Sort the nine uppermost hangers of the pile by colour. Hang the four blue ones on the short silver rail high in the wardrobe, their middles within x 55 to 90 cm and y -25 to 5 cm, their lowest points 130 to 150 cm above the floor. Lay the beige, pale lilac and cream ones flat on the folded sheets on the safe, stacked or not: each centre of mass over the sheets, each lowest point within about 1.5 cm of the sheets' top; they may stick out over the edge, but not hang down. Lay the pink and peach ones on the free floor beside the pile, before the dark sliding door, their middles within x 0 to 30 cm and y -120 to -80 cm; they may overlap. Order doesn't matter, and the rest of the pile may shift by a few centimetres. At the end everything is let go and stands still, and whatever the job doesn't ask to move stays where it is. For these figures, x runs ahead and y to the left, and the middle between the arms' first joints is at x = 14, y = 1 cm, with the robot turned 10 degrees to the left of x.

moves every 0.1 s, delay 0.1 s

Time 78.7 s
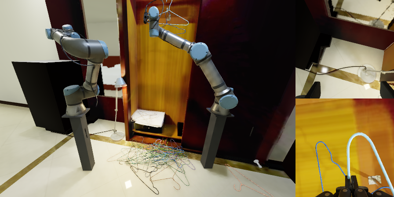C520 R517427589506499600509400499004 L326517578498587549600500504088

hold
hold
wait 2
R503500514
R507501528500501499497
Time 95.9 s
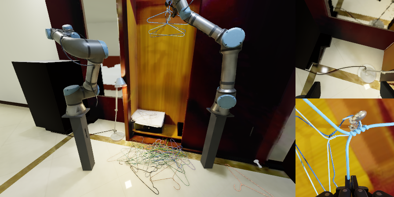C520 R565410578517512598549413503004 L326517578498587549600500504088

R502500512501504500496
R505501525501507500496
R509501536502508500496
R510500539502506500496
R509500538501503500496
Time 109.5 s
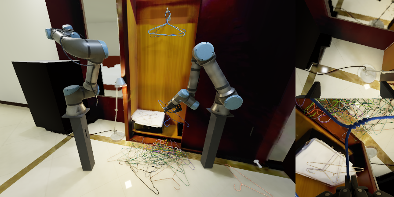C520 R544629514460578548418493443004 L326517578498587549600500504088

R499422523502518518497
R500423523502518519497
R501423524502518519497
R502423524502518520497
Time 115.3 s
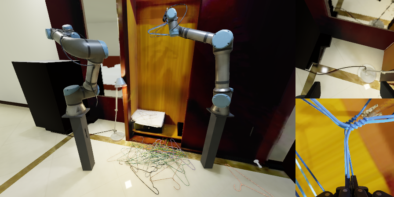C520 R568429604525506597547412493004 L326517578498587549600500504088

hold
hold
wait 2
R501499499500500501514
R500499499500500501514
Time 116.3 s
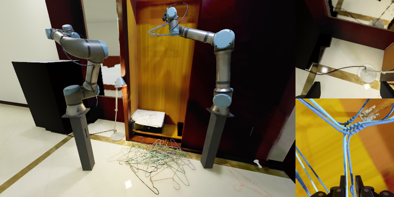C520 R567429599525506597547412493018 L326517578498587549600500504088

R481533451493492498500
R480558454490489496500
R480578458488486494500
R481579462488487494500
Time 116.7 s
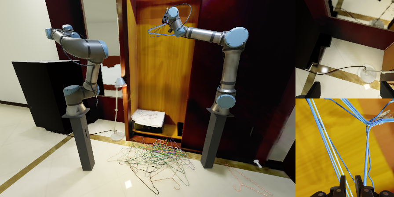C520 R560443582516514598544410506018 L326517578498587549600500504088

R483581465488489494500
R484583466489490494500
R485584467489491493500
R485584467489491493500
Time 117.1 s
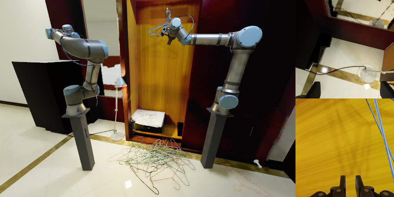C520 R554473569503527596535409524018 L326517578498587549600500504088

R486583468489492493500
R486584468490493494500
R487584468490493493500
R487585467489493493500
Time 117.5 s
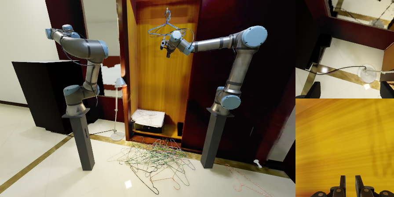C520 R549503557497540592524411539018 L326517578498587549600500504088

R488586467489493493500
R489585467489494493500
R489585466489494493500
R490585466489495492500
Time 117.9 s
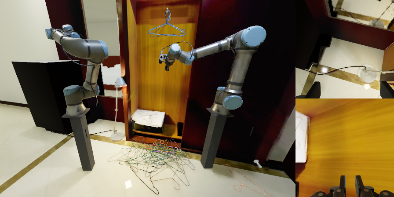C520 R545534545493552585512416553018 L326517578498587549600500504088

R490586466489495493500
R491585466489495492500
R492585465489495493500
R492585465489495492500
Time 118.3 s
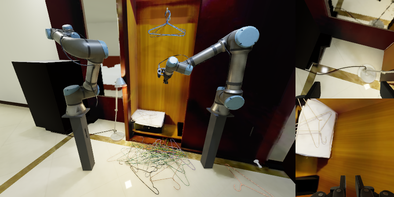C520 R542565532494564576500424564018 L326517578498587549600500504088

R493585465489495493500
R493585464489495492500
R494585464489496492500
R494585464489496492500
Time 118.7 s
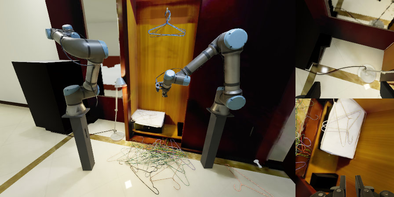C520 R539595520496575566489434574018 L326517578498587549600500504088

R496585464489496493500
R496584463489496493500
R497584463489496493500
R496584463488496493500
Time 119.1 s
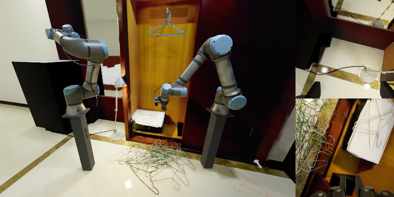C520 R537626506500583555479446582018 L326517578498587549600500504088

R497584464488496493500
R497584464489496493500
R499584464489496493500
R499585464489495494500
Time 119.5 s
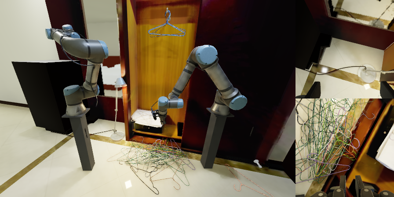C520 R536657493505590543470461587018 L326517578498587549600500504088

R500585464489495494500
R501585465489495494500
R502585465489496494500
R502586466489496495500
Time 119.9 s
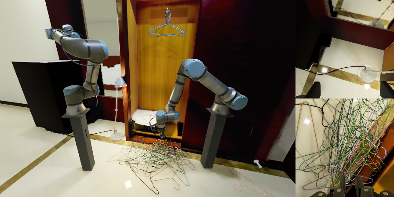C520 R536687480510595530462476589018 L326517578498587549600500504088

R503586467489496496500
R505586469489496496500
R506583473490496497500
R506580476491497497500
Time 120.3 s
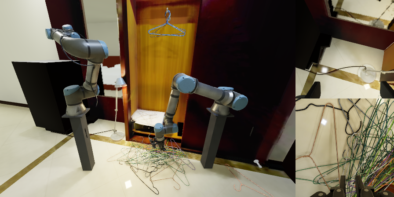C520 R537718469513598517457490590018 L326517578498587549600500504088

R507565487495498498500
R508553496
R506528501
R503513501
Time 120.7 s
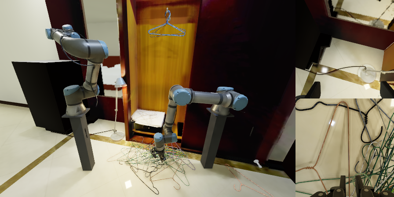C520 R539741464515598512455496589018 L326517578498587549600500504088

hold
hold
R503520503
R506539505501500501500
R508559507
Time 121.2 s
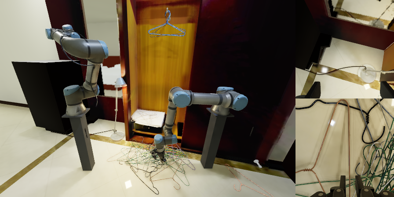C520 R539746465515598512455496589018 L326517578498587549600500504088

R509563508502500502500
R508557507
R508547506
R505534505
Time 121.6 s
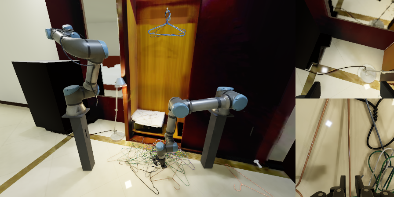C520 R542767468513598514455494589018 L326517578498587549600500504088

R505528504
R504520503
R504516502
R503511502
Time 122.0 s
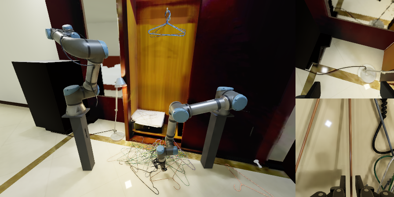C520 R543776469513598514455494589018 L326517578498587549600500504088

R503508501
R502505501
R502503500
R502502500
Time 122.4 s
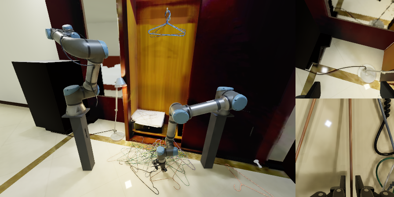C520 R544779469513598514455494589018 L326517578498587549600500504088

R502501500
R501501500
R502502500
R501501500501500499483
R501500500501500500483
R500494500500500500484
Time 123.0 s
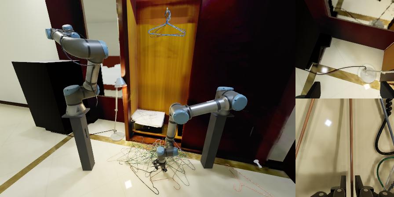C520 R544779469514598514455493589010 L326517578498587549600500504088

R499489500
R498482500
R497478500
R497471500
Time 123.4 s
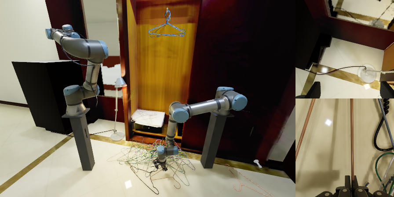C520 R545775469514598514455494589004 L326517578498587549600500504088

R497466500
R497454500
R497446500
R497445500
